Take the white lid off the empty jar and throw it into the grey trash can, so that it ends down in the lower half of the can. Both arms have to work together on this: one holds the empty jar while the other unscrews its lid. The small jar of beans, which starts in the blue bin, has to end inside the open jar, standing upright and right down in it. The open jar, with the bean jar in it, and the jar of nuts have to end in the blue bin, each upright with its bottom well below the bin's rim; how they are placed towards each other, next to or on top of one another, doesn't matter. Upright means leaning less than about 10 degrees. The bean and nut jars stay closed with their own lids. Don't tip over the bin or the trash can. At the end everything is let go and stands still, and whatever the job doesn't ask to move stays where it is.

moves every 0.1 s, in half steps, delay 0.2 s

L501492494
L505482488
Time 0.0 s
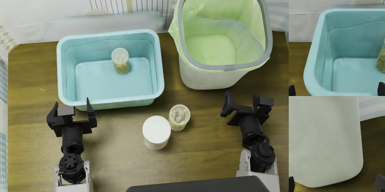C575 R570775324493537592595531495089e554762168 L442770319489533594599502511089e465763160

L520464476500506498500
L533452465500512498500
L558446457502524498500e458474450
L576448452502532498500e446470447
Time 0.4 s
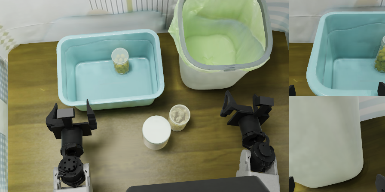C575 R570775324493537593595531495089e554762168 L443766316490533594599502510089e464762157

L591470450502538500500
L593490450502538500500
L605526447502544498500
L603550443502544500500
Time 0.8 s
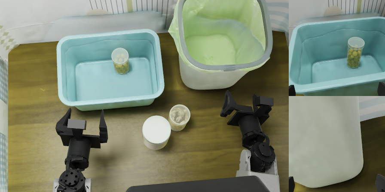C575 R570775324493537593595531495089e554762168 L455757308507531595600501492089e456758149

L601564442500544500500
L599564444500542500500
L590558457500536500500
L585554467502534500500
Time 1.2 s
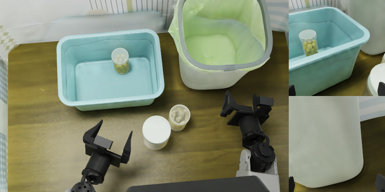C575 R570775324493537593595531495089e554762168 L479765297539528588591501459089e444751141

L567544490502524500500
L551534508502516500500
L529520518502506498500e493520532
L516508519e496516526
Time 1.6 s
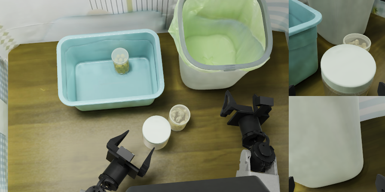C575 R570775324493537593595531495089e554762168 L494775290555528578581501442089e438750142

L509502511
L506498504
L506498503
L506498503
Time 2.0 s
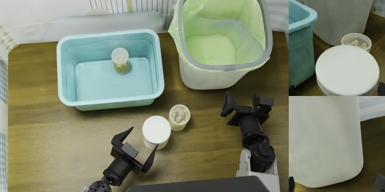C575 R570775324493537593595531495089e554762168 L497779293557527577580501440089e437752146

L504498502
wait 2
L506500501
L508500499
L514504497
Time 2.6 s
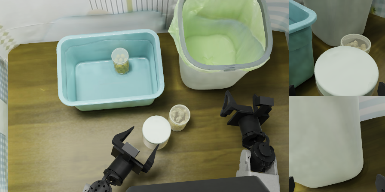C575 R570775324493537593595531495089e554762168 L498778293557527577580501440089e437753147

L518506498
L518508500
L512508505
L503508506
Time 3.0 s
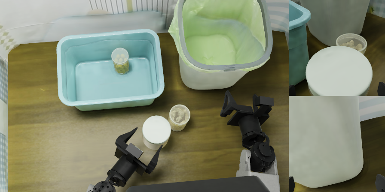C575 R570775324493537593595531495089e554762168 L501780293558527577580501440089e438753147

L503506506
L502502502
hold
hold
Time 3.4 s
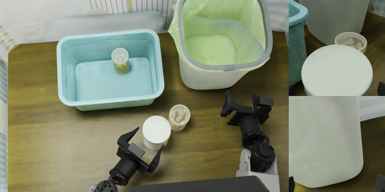C575 R570775324493537593595531495089e554762168 L502781293557527577580501440089e439754147

hold
L504500504
L507502507
L513504517
L516504523
L516504525
L516502523
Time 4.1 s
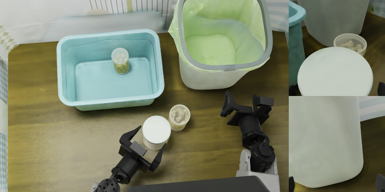C575 R570775324493537593595531495089e554762168 L503782295558527577580501440089e440755149

L516504523
L518504526
L512502521
L509500515
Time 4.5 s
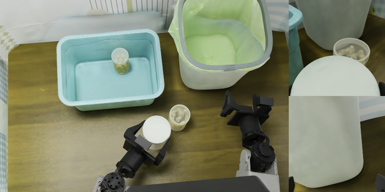C575 R570775324493537593595531495089e554762168 L507782300558527577580501440089e443758153

L503502506500500502476
L504504502498500502476
L502502500498500500480
L500502500498500500480
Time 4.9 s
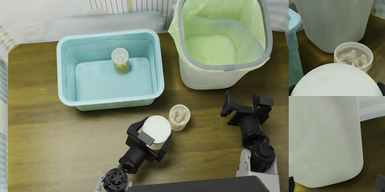C575 R570775324493537593595531495089e554762168 L508782302558527577580501440085e444760156

L500496500500500500480
L500490500
L500484500
L500482498
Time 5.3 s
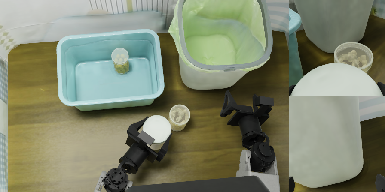C575 R570775324493537593595531495089e554762168 L508782302557527577580501440085e444760156

L500484498
L500492498
hold
hold
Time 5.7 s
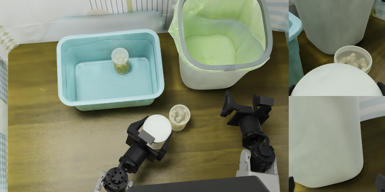C575 R570775324493537593595531495089e554762168 L508780302557527577580501440085e444760156

hold
L499498488500504500490
L498498476500510500490
Re553502492 L496500450500518500490
Re569504492 L492506433498524502490
L493514439498520502490
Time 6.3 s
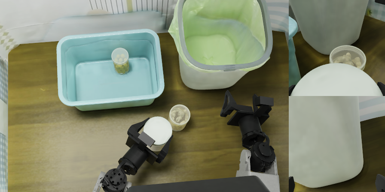C575 R570775325493537593595531494089e556762168 L509779299561527575577501436085e442759155

R504502498 L496522453500514502490
R493506489502494500500e552494484 L498518476500506500490
R483510483506488499500e570488474 L499514488
R466524457512472495500 L498508496500502500514
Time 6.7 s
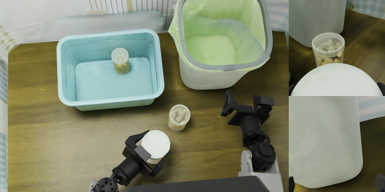C575 R570774325493537593595531495089e565762166 L508782289569528567569502428085e433754151

R455536440516464495500 L500504498500502500505
R442550423516456495500 L500502498500500500505
R435552420518452496500
R435552416521450494500 L495500494
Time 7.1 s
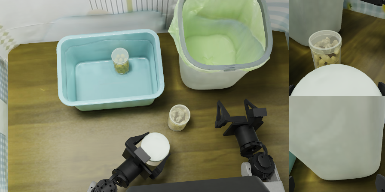C575 R561777317474526593594530518089e579757159 L508782288570528566568502427088e432754151

R433552416523450494500 L487498487
R427552413523448494500 L474486478500500500500
R429552416523448494500 L462474471504500502500
R435548420523450494500 L447454481515502511500
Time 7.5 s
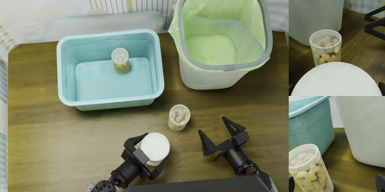C575 R546786301443512582582521554089e594751153 L506782287570528566569502427089e431752149

R440544427523452494500 L438444493525502518500
R445538437520456496500 L425430508536502527500
R447536443520458496500 L421422513542502530500
R463526461514472497500 L439438509532504523500
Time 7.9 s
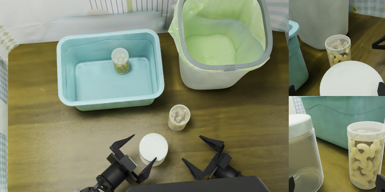C575 R533793286421503561561510578089e603750156 L497774285568525569568513428089e424747145

R478516476510482497500 L458458502521504516500e448468504
R493506489504492498500 L482482498509502509500e468482503
R498504496 L494498497
L500504498
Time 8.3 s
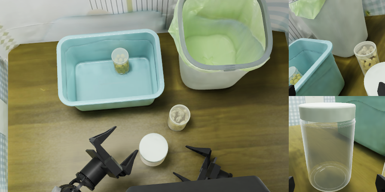C575 R524798277410499543543500590089e607752161 L484759288565519573562541434089e412740145

L500504498
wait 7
R490504503
R477508506
R455514514
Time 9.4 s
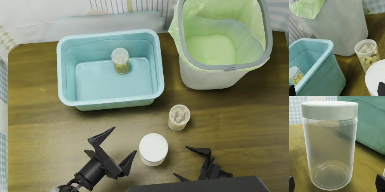C575 R524799277409500542542499591089e607752162 L483759288565519573562543434089e411739145

R436516523
R432512526
R439506529
R452502526
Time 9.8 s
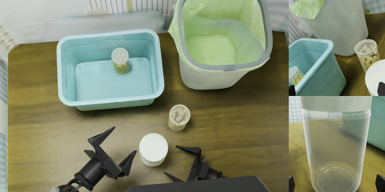C575 R517802278409501541541499591089e603755164 L483759288565519573562543434089e411739145

R460500525
R462496525
R462496525
R468496517
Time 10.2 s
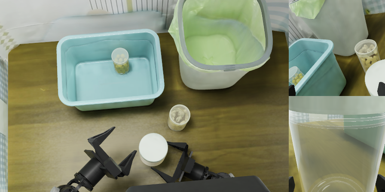C575 R506804283409500541541499591089e595760169 L483759288565519573562543434089e411739145

R477496514
R489498507500502500481
R496500504500502500481
R498500504502500502484
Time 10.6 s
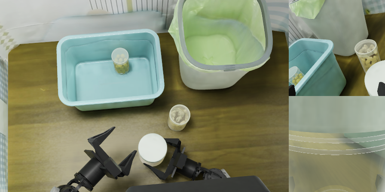C575 R501803286409500541541499591088e592762171 L483759288565519573562543434089e411739145

R498500502502500502484
R498486504500502500484
R500472502
R500460502
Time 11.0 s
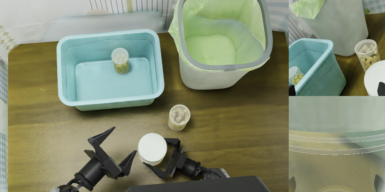C575 R500803286409499541541499591086e591762171 L483759288565519573562543434089e411739145

R500458498
R502474500
R504488500
R504498502
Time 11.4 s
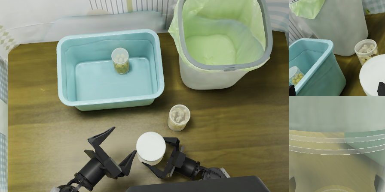C575 R499798286409500541541499591086e592761170 L483759288565519573562543434089e411739145

R502498502
R502496502
R502496502
R502496502
R502496502
R502496502
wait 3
R506488499502500498490
R510476499504500496490
R525448494511502493490
R533428491513504489490
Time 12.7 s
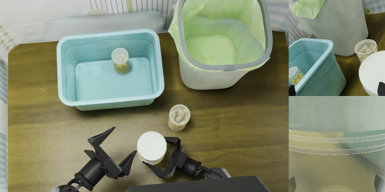C575 R500795286409500542542498591086e593760169 L483759288565519573562543434089e411739145

R544404484517504487490
R546396480519504486490
R548392480521504486490 L500494496e486490501
R546392480519504486490 L501486490e482486496
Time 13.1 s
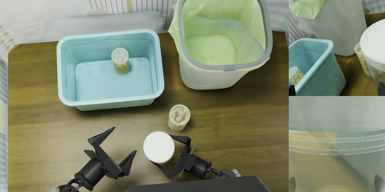C575 R506782285410502544544488589086e598756164 L483759288565519573562543434089e411739145

R539410487523506484490 L506480480504504504500
R534426497528508480490 L512474477509504509500
R519460514530508476490 L518480477517508517500
R510482525534508475490 L526484478522510524500
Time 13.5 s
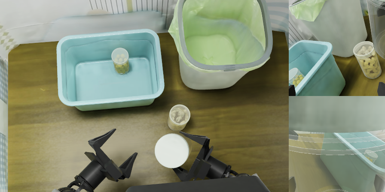C575 R517760283414505550546467582086e607749157 L484757286565519573561545434089e408737145

R504500543540510473490 L531494485528514530500
R500514550543512470490e487524529 L535498489533516533500e466494527
R497520556545514470490e483528533 L537502493537516537500e463498537
R495518554545512470490 L536500497539518539500
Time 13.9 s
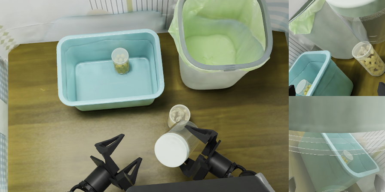C575 R520757289419508558541438567086e608749158 L490755282567519572546565440089e406735145

R497518556545512468490 L534500497537518537500
R497518556545512468490 L534500497535516535500
R496516550540512473490 L528502498530512531500
R496516546536510475490 L524502498526510526500
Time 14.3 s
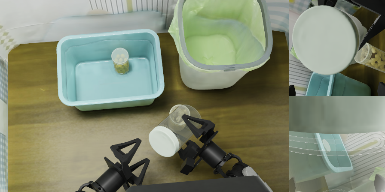C575 R520761299426506567528412539086e605754163 L498755280570519568518588456089e400735150

R497512532524508482490 L516498501519508518500e482502527
R500506524515506489490 L510500503511506513500e482500523
R499502512508502497490 L502500504505502506500
R497502506 L500498504
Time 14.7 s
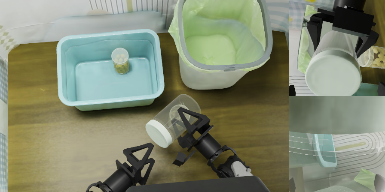C575 R519763307431502572515403517086e602757168 L503756278572520566501595470089e399736154

R498502504
hold
hold
L507500509
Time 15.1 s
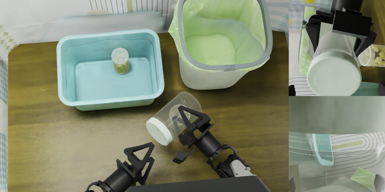C575 R520763308432501573514402514086e602758169 L503756279572521566499596472089e398736155

L515500513
L524500522
L528500528
L522500526
L512498523
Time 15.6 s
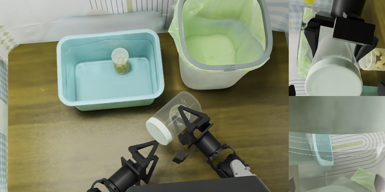C575 R520763308432501573514402514086e601758169 L506756281572521566499596471089e401740157

L505500512
L501502506
hold
hold
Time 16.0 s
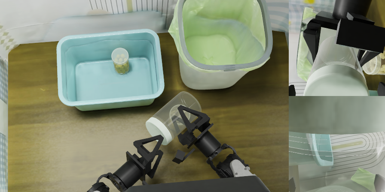C575 R519763308432501573514402514086e601758169 L509756284572520566499596471089e404744160

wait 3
L502502504
L505504508
L513506517
L516506521
L514504527
L508504527
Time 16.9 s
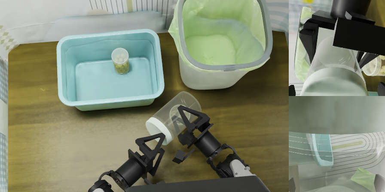C575 R519763308432501573514402514086e601758169 L510758286572521566499596471089e406747162

L502504520
L499502514
L499500506500502500476
L500500502500502500476
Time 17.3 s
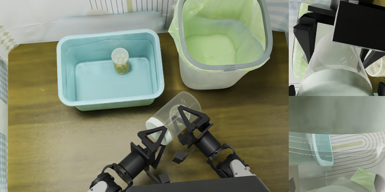C575 R519763308432501573514402514086e601758169 L511759291571521567499596472089e409750165

L500500500500500500481
L500500500500500500481
L500500498500500500481
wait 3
L500498500493498493490
L500496502485496487490
L502492502474494474490
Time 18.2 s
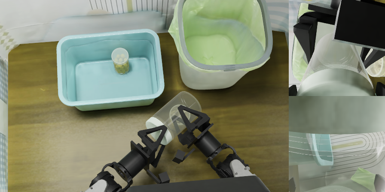C575 R520764308432501573514402514086e601758169 L511759291572521567499596471084e409751165

L500492502467490465490
R498496498 L500492504463486463490
R500496498 L498494504463486465490
L497494506463488465490
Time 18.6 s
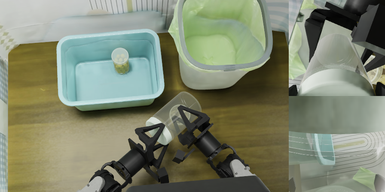C575 R520764308432502573514402515086e601758169 L511758291573521566516588455084e413752164

L498494504465488467490
L497494506465488467490
L496496506465488467490
L496496506465488467490
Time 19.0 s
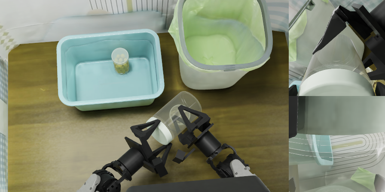C575 R520764308432500573514402514086e601758169 L511756292572520566539567437084e421754160

L496496504465488467490
L496496506465488465490
L496498506465490465490
L496500506463490467490
